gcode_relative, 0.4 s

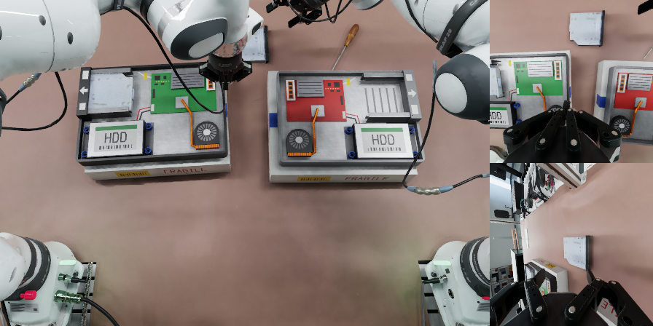R 691 -74 143, -1 69 -73, 2 -73 -69, 88. L 436 70 196, 1 4 -100, 5 -100 -3, 1. Camera -95 19 1042, 35 0 -94, 0 -100 0

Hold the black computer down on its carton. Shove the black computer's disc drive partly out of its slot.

T1 G91 G1 X-27.3 Y16.3 Z35.8 A-5.6 B-0.4 C0.3 S84.0
T2 G91 G1 X8.3 Y37.9 Z-0.8 A0.4 B0.1 C0.2 S0.3
